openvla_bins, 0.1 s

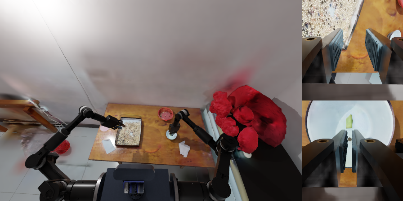R 215 355 1283, -2 63 77, 97 -18 18, 6. L -255 236 1097, 47 42 77, 81 -54 -20, 30. Camera 1266, 2 -64 -77

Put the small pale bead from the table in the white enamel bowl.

128 129 129 128 128 128 0 128 128 128 128 128 128 92
